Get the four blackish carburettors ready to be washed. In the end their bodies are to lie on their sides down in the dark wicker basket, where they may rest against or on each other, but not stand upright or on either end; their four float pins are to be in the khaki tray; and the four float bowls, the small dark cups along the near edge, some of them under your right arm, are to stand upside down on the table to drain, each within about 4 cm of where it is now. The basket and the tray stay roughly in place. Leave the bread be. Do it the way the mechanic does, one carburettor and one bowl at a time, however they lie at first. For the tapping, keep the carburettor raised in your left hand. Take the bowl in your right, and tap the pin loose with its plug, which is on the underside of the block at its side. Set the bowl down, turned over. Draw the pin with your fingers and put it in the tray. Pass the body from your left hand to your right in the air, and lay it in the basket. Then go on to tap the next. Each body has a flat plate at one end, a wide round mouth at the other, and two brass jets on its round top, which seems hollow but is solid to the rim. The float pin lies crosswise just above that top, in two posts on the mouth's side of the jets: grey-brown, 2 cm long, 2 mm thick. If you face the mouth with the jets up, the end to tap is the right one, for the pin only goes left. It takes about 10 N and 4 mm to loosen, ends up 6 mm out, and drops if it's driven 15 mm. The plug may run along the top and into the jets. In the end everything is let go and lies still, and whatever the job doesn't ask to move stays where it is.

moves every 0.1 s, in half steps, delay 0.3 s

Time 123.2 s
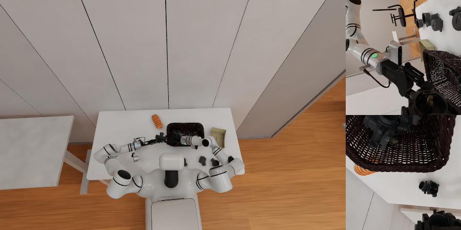C559 R490815388419552528479519404035e590774323 L482812385595510529483596522054e409755343

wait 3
R500500498500500500514
R500500498500500500514
R500500498500500500512
R502504498
R502504498
R502504498
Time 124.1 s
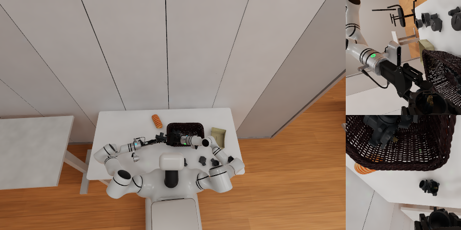C559 R490815388419552528479519404046e591774323 L482812385595510529483596522054e409755343

R502504498
R516494493
R530484489
R549480488498502496500
R559482483494504494500
R567496481488506489500
R573508479483508485500
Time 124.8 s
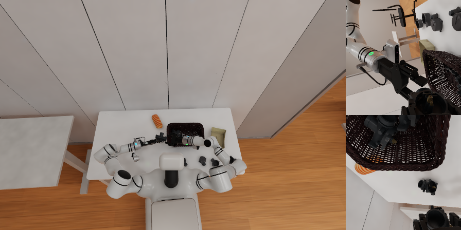C559 R493813386419552528479518404048e594773321 L482812385595510529483596522054e409755343

R553508486489506487500
R551510486489508485500 L500500502492496500490
R563514481483510483500 L502502502484494499490
R557514486487508485500 L502502504486494499490
R555514486485510485500 L502504504482492499490
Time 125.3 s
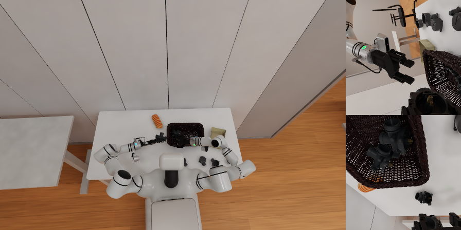C559 R508812381426562526474509404048e602766318 L483812385595510529483596521054e409755343

R563514481483512483500 L502506504474490497490
R557512486489508485500 L502504504480492499490
R557512484487510485500 L502504504480490499490
R565514481483514481500e524460503 L504504506474488497490
R555512486489510483500e520464503 L504504504480492497490
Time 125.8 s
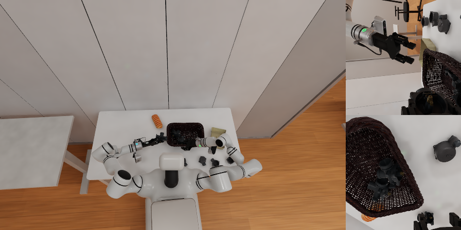C559 R523816376438575522465498406048e608759318 L484813386593513534485599503054e407751344

R553512486489508485492 L504502504480490497490
R561516483487512483492 L504504506472486497490
R548512490491510488495 L504502504480490497490
R546516490492508490500 L504502504480490495490
R559522487489512487500 L506504504470486493490
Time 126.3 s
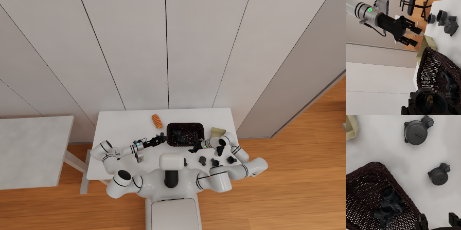C559 R537819372451585517455491411043e613752318 L485814387590518540489597480054e406747345

R569526485489512483500 L506504506468482493490e486484495
R567526487491512486500 L506504506470482493490e486486493
R565526487491512486500 L504506504468482493490
R567526485489512485500 L506506504468482491490
R565524487491512486500 L508502504470480491490
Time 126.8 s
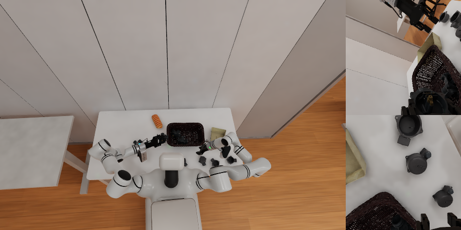C559 R551824368462592513446490417041e615747316 L486815389585523546499590456054e405744346

R567526487491514484500 L506504502470480491490
R567526485491514484500 L506504502470482489490
R567524485493512486500 L508504504472480489490
R557530486493514486500 L508504504472480489490
R551536488491514484500 L508504500471480487490
